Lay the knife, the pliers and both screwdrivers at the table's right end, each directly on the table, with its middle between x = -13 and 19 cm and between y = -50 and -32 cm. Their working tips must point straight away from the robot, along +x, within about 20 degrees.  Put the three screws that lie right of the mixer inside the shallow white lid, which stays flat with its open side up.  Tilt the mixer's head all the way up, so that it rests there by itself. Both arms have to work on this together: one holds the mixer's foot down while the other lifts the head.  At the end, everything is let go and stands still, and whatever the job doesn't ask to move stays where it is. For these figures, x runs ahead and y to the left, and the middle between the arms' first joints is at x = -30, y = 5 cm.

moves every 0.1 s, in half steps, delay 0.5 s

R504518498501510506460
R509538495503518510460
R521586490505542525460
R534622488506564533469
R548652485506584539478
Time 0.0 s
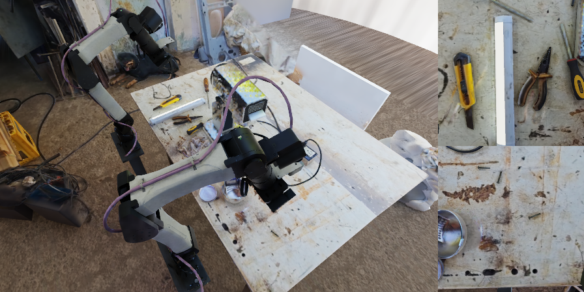C549 R536636331536590524551503414090 L442635485538588527555501417090

R556662484506598539493
R562662483502606534500
R565660481499608530500
R558652483493604523500
R552644484491600521500
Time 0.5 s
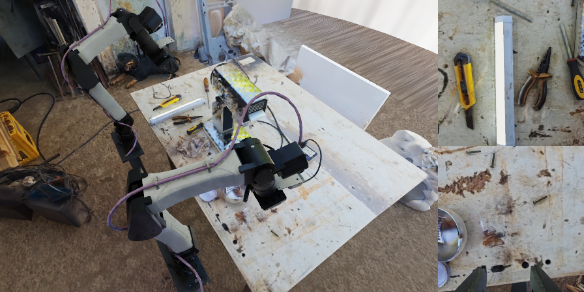C549 R536651330525595519533509406024 L442635485538588527555501417090

R542612487490582515500
R534584488491568509500
R521546490494544503500
R513518491496528500500
R507504493496516500500
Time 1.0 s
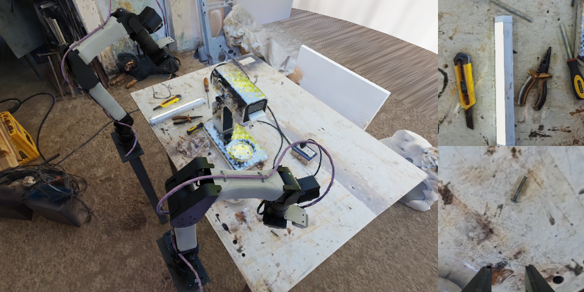C549 R545686327504600505472506404020 L442635485538588527555501417090

R503502492496510502500
R501502492496508502500
R501502492496506502500
R501502494
R501502494
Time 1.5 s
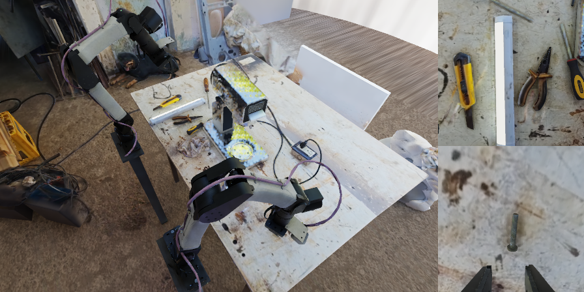C549 R550699327500600502442501418020 L442635485538588527555501417090

hold
hold
hold
hold
R496500502
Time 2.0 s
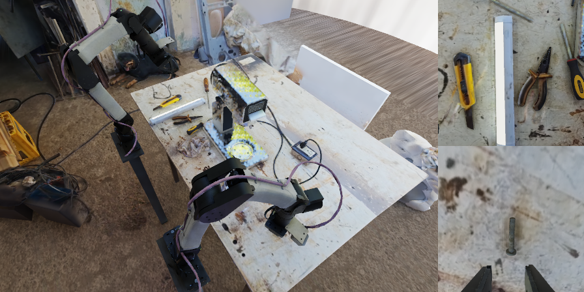C549 R550700326500600500440500420020 L442635485538588527555501417090

hold
hold
hold
hold
R500506500
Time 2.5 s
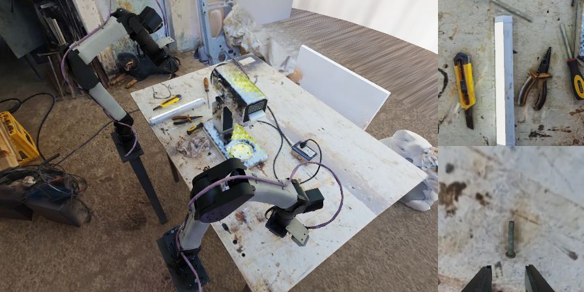C549 R550700326500600500439500420020 L442635485538588527555501417090

R500514500
R500528498
R500540498
R498546498
R498546498
R500536498
R502530498
R502520498
R500516498
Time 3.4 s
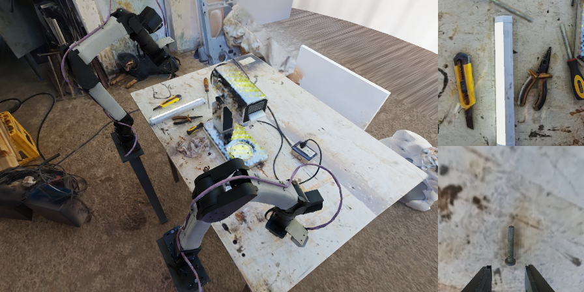C549 R550703326498600499439499420020 L442635485538588527555501417090

R498512498
R496510498
R494512497
R494512497
R494510497
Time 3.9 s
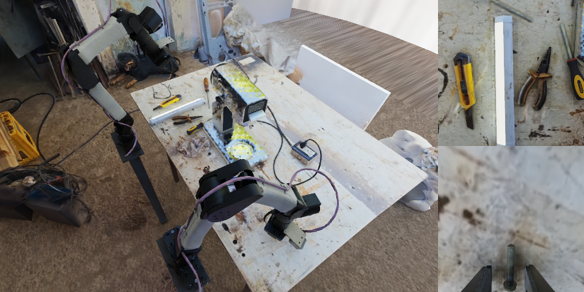C549 R550707326499600500439499420020 L442635485538588527555501417090

R498506498
R496506498
R496506498
R494506497
R494506497
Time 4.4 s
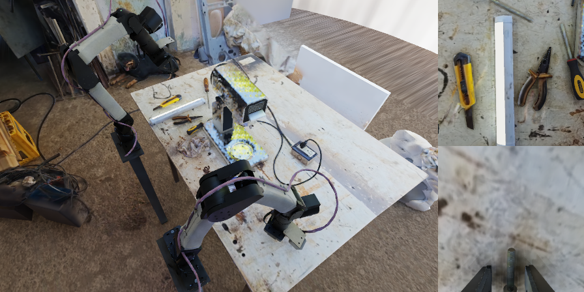C549 R550708326500600500439500420020 L442635485538588527555501417090

R494506497
R494506497
R494506497
R494506497
R494506497
R494504497
R494504497
R494504497500498502495
R494504497500498502495
R495504495500500502493
R494504497500500502494
R494504497500500502495
R494504499500498502495
R496504500500498502495
R496504500500498502495
R496504500
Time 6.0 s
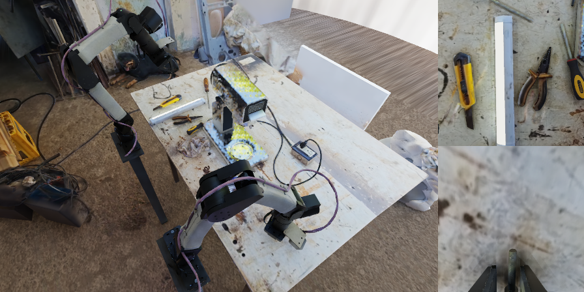C549 R550708326500600500439500420013 L442635485538588527555501417090

R496504502
R496504502
R496504500500500502506
R496504500
R496504500
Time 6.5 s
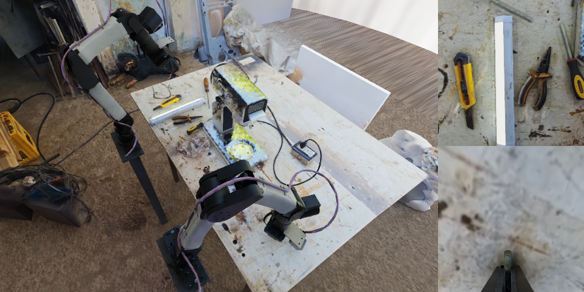C549 R550708325500600500440500420003 L442635485538588527555501417090

R496502502
R496504500
R496504500
R496496502
R496490502
R496470500
R496448500
R484416496500494502500
R480384496500488498500
R457354489503470492500
R428342481503454492500
R384364474502436496500
R346394470500426502500
R320436475497420506500
R315458484497416506500
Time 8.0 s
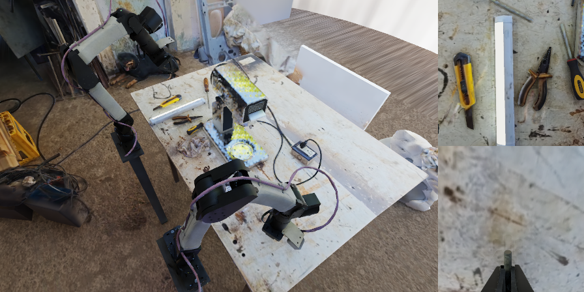C549 R546701324496600499443497418004 L442635485538588527555501417090

R331472516498414504500
R350478543500416502500
R385482589500420502500
R408488618500426502500
R434502635500436500500
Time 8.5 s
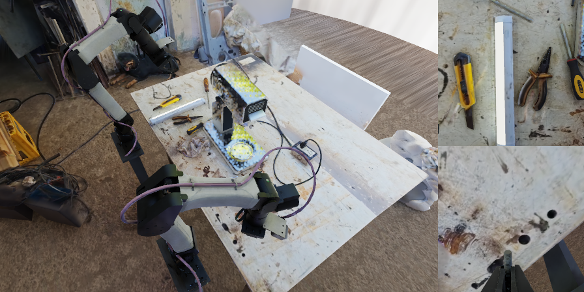C549 R523681319501600500476501403004 L442635485538588527555501417090

R457512642506448497500
R482532641513454493500
R494550638519454494500
R499558627519456494500
R500560623521454494500
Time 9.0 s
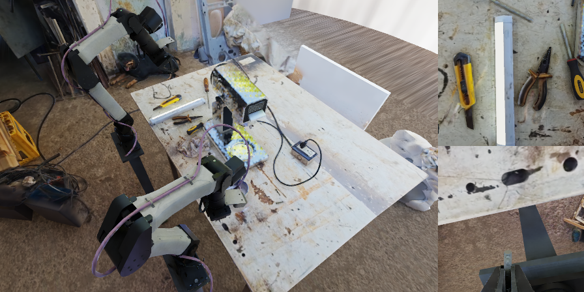C549 R493682335496600494544496410004 L442635485538588527555501417090

R502540601521462494500
R504522583521470496500
R507498563521482496500
R504486549517490496500
R502480538514494498500
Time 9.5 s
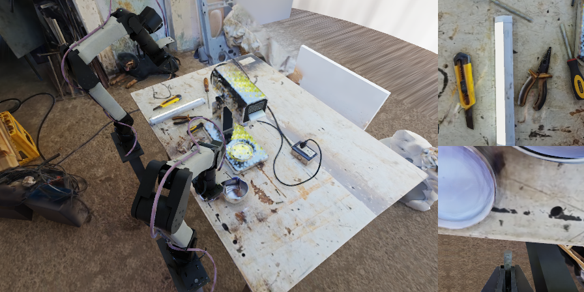C549 R488696354497600491570495428004 L442635485538588527555501417090

R500478532512496497500
R500478530510496497500
R501478528510496499500
R501480524508496499500
R500486516506498499500
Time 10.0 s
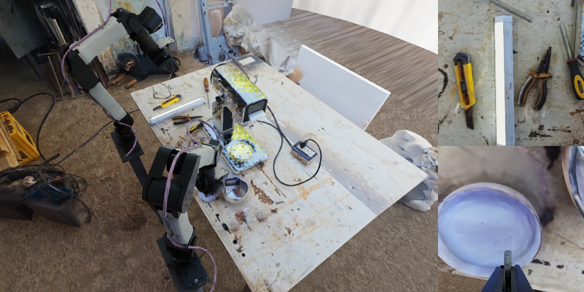C549 R489701361499600495577498436004 L442635485538588527555501417090

R497492506
R498494502
R500494500
R500496500
hold
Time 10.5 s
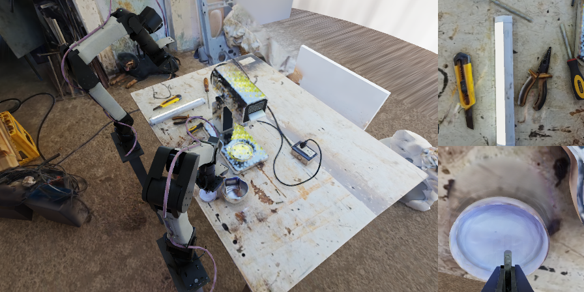C549 R489699364500600499578499438004 L442635485538588527555501417090

hold
hold
hold
R502508496
R505516493
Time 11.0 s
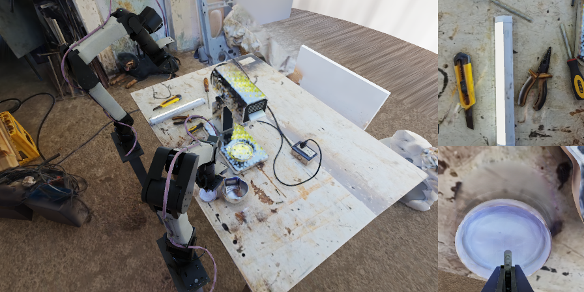C549 R489699365500600499579500438004 L442635485538588527555501417090

R507532491
R510546487
R508548487
R505544493
R502534496
R502528496
R501522494496500502514
R499522490496500502510
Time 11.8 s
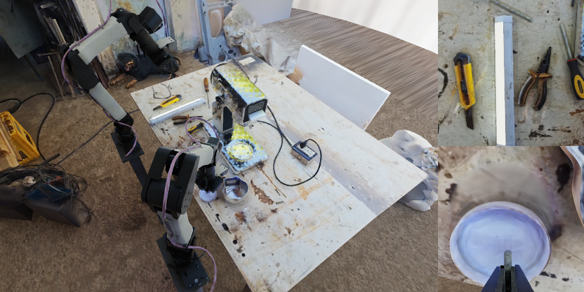C549 R490701364500600500579500438004 L442635485538588527555501417090

R499522488494500503505
R499522488494500501500
R499518490
R499510494
hold
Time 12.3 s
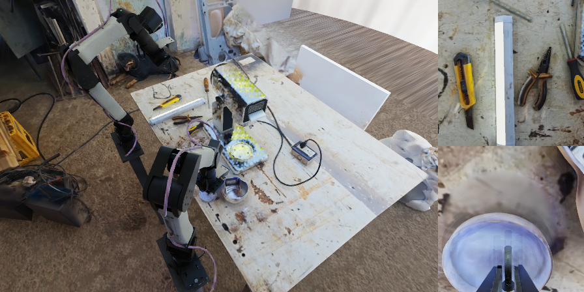C549 R490703365501600502579500439011 L442635485538588527555501417090

R500498498
R500494498
R500474498
R500454498
R517414494500508500500
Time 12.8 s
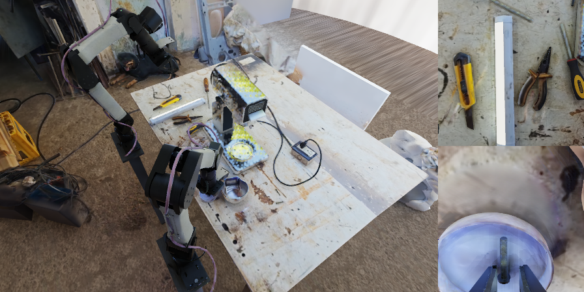C549 R490706363500600500579500439014 L442635485538588527555501417090

R535380494504514498500
R567362482504526498500
R585364464500532502500
R609398444494536503500
R622428438491536505500
R635472445491536507500
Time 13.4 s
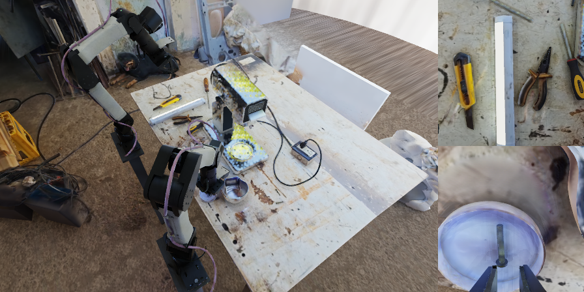C549 R493698363500600500577500436014 L442635485538588527555501417090

R644502458493534507500
R653526482495534505500
R659532498500534502500
R653542514502532498500
R645550517502532496500
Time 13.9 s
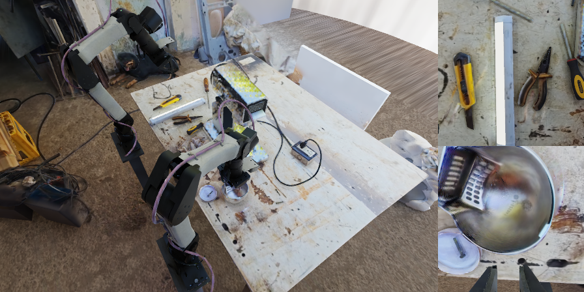C549 R516680358502600502557501418014 L442635485538588527555501417090

R607556515502526496506
R575558513502520496506
R537540508502512496500
R523522509503508494500
R517504510503506492500
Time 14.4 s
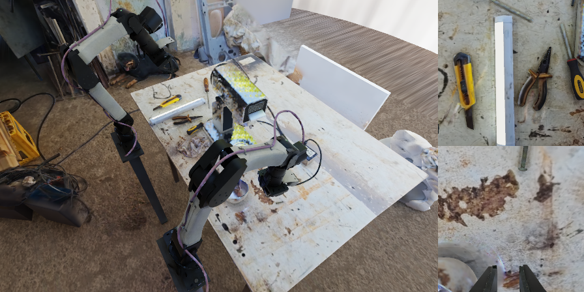C549 R547689354497600498535499406014 L442635485538588527555501417090

R511498507503506494500
R505498505
hold
hold
hold
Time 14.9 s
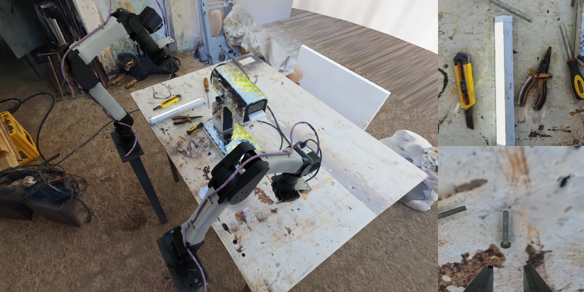C549 R559699355498600499526499404019 L442635485538588527555501417090

R500506502
R500512502
R500526502
R498538502
R500544502
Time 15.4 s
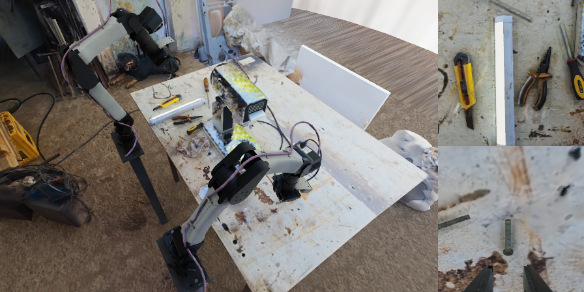C549 R559699355499600499525500403019 L442635485538588527555501417090

R500546502
R504536502
R504530502
R504520502
R502514502
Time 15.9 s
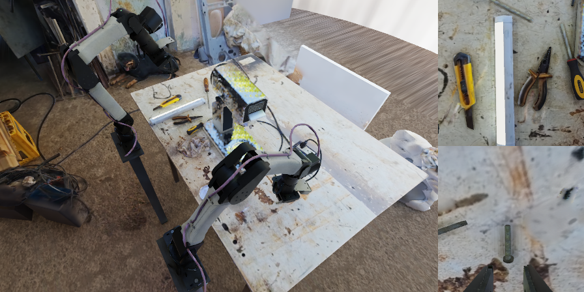C549 R559702355499600500524500403019 L442635485538588527555501417090

R500510502500500500495
R498508500500500502495
R496506498500500502493
R498504498500500502494
R496504500498498502495
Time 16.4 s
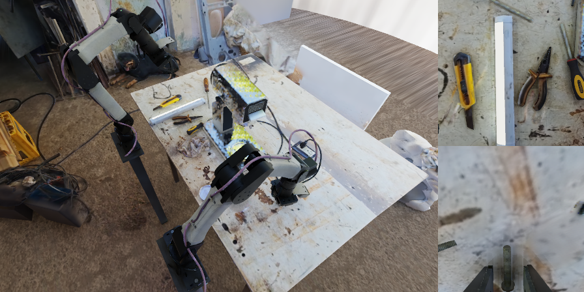C549 R560708355500600500524500403019 L442635485538588527555501417090

R496504500498498502495
R498504498498498502495
R498504496
R498504498
R498504498
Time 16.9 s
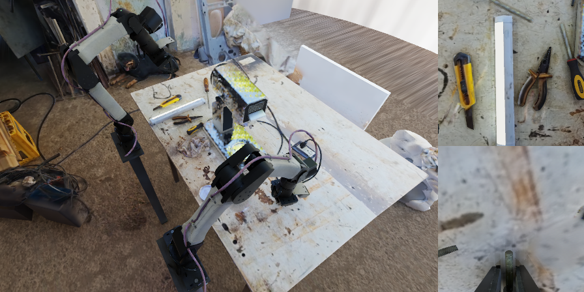C549 R560708356500600500524500403006 L442635485538588527555501417090

R498504498500500502506
R498502498
R498504500
R496504500
R498502500
hold
R498502500
R498496500
R498490500
R498468500
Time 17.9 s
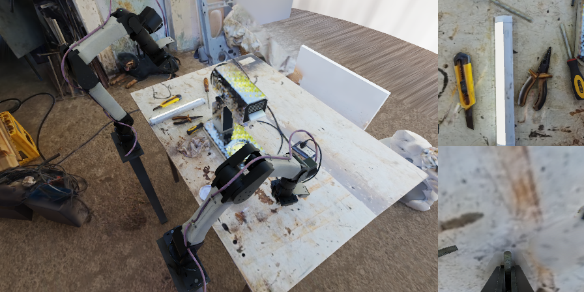C549 R560708356500600500524500403004 L442635485538588527555501417090

R498448500
R489414491500496500500
R486382486502494496500
R462354465505486493500
R442328447508478487500
R410338425508472487500
R384368410505468491500
R359416411503466494500
R351446416503464494500
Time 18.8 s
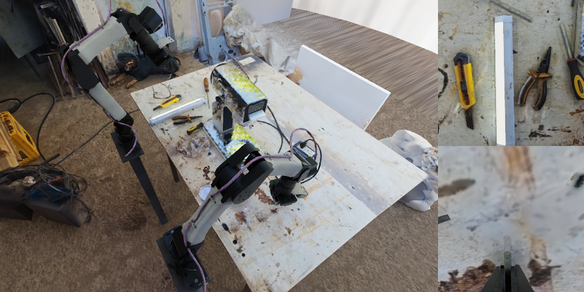C549 R556704353493600496526498403004 L442635485538588527555501417090

R354464453505462493500
R362468490505462489500
R373474550507462489500
R377480588507466491500
R393500602507476491500
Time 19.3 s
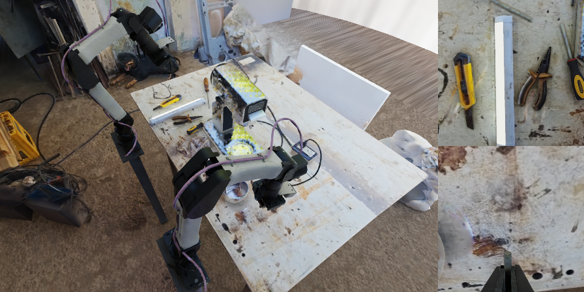C549 R534683338495600498541500409004 L442635485538588527555501417090

R408518602507486493500
R431548595509492493500
R448568597511494493500
R463572590515494492500
R471566591519494490500
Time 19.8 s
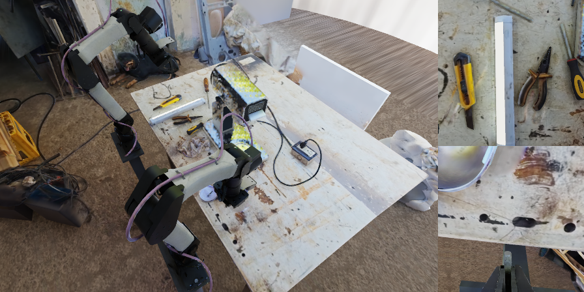C549 R503681344496600496570500428004 L442635485538588527555501417090

R485540579523498491500
R495520564523500493500
R505498545521504492500
R504488533519504494500
R503486525515502496500
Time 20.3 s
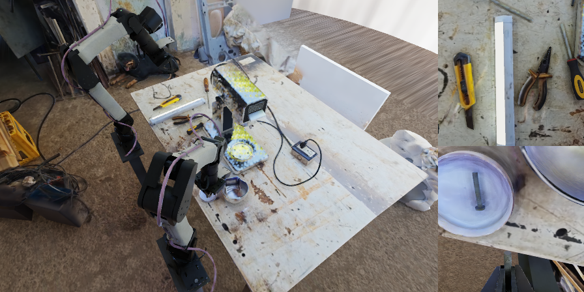C549 R489696358496599490579497438004 L442635485538589527555501417090

R502484518513502495500
R502484516510502497500
R502484516510502497500
R502484514510502497500
R502484514510502497500
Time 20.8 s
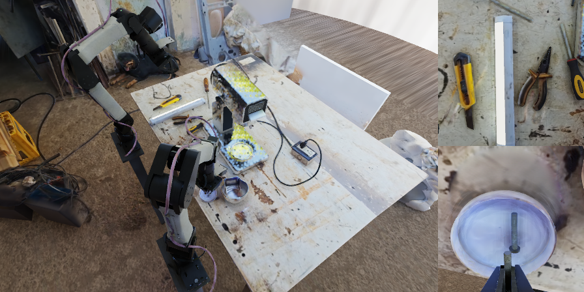C549 R488700364498600494579498439004 L442635485538589527555501417090

R501486510508502497500
R501490506
hold
hold
hold
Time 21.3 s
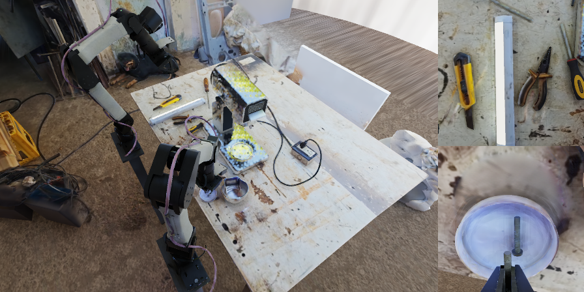C549 R488700365499600496579499438004 L442635485538589527555501417090

R498508502
R493516505
R487530509
R483544508
R488550503
R494546499
R500532500
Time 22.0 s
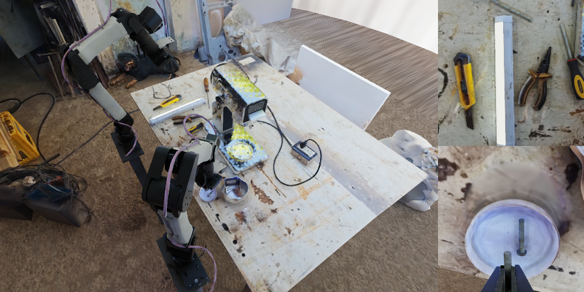C549 R488699366500600500578500438004 L442635485538589527555501417090

R500522500
R500516498498500500514
R499516494496500502510
R499516490494498501505
R497514490494498501500
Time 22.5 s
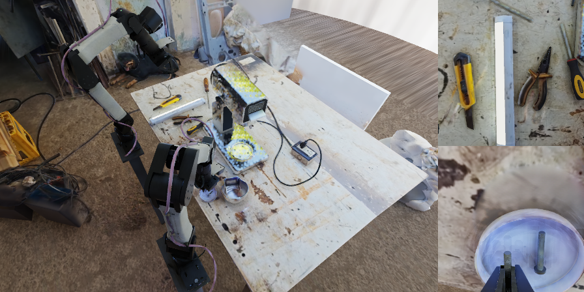C549 R486704368500600500578500438004 L442635485538589527555501417090

R499512490494498501500
R499508494
R500504498
R500498498
R500492500
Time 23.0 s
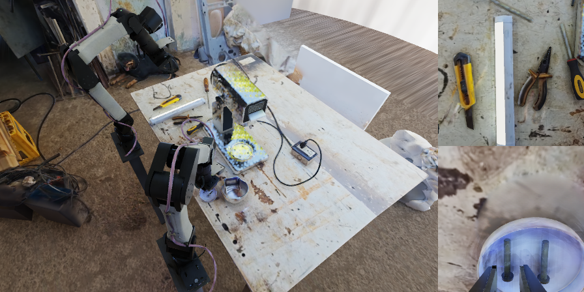C549 R486705368500600501578501438014 L442635485538589527555501417090

R500472500
R502452498
R517414494500488500500
R535378494504480498500
R567362478504460498500
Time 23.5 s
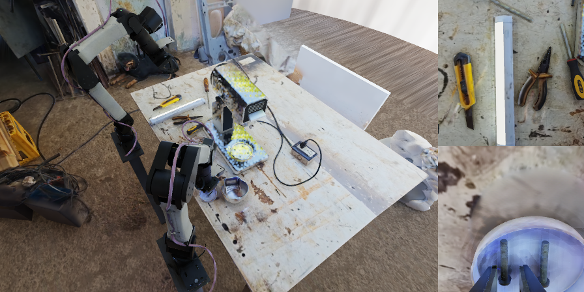C549 R486706367500600499578500438014 L442635485538589527555501417090

R590362456500446500500
R616396437494432501500
R629426430492420501500
R642464442492414501500
R650490459494408503500
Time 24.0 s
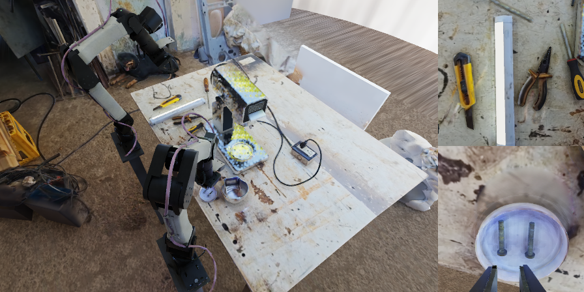C549 R488696368500600500581500442014 L442635485538589527555501417090

R656514494494404503500
R659524519498404502500
R658532541502406498500
R655536548502410498500
R632546544502422498506
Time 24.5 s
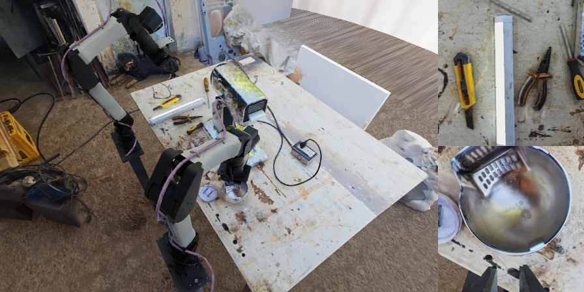C549 R516680359500600501595500470014 L442635485538589527555501417090

R609556533502434500506
R561554513500456502500
R534548506500472500500
R512524501502484500500
R508506501502490498500
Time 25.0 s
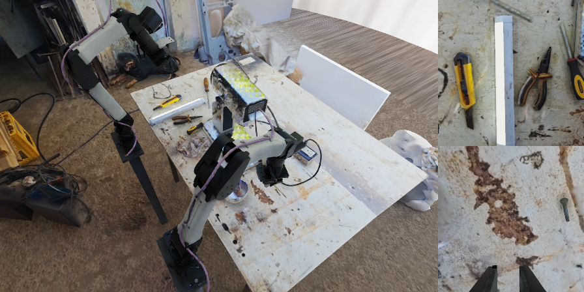C549 R549689364500600499598501521014 L442635485538589527555501417090

R504504498
R500504496
R498504496
R496504496
R496504496
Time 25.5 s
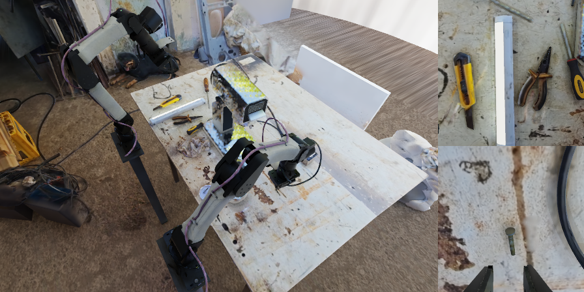C549 R560699367500600499591501542018 L442635485538589527555501417090

R496504496
R496502496
R498502496
R498502498
hold
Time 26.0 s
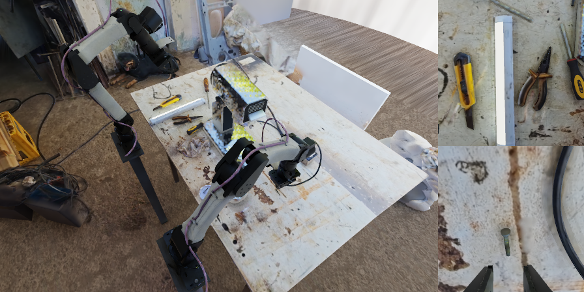C549 R561699368501600499590500544018 L442635485538589527555501417090

hold
hold
hold
hold
hold
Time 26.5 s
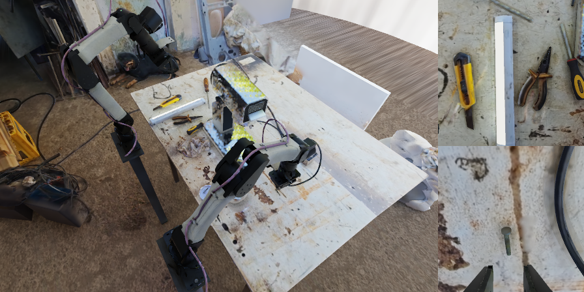C549 R561699367500600499590500544018 L442635485538589527555501417090

R502496502
hold
R502504502502496500500
R502512504502492500500
R502524504502486500500
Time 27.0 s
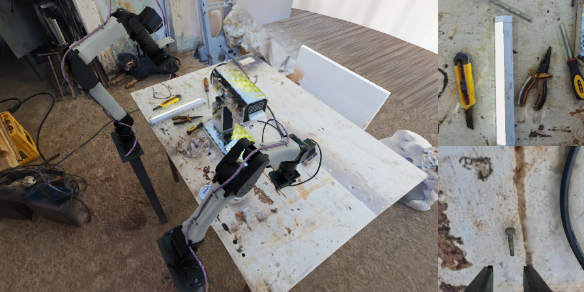C549 R560699367499600498590502544019 L442635485538589527555501417090

R502538504500482498500
R502546504500484498500
R502546504500488498500
R505538505502492498500
R507532505502494496500
R505522505
R504516504
R502510502500498498495
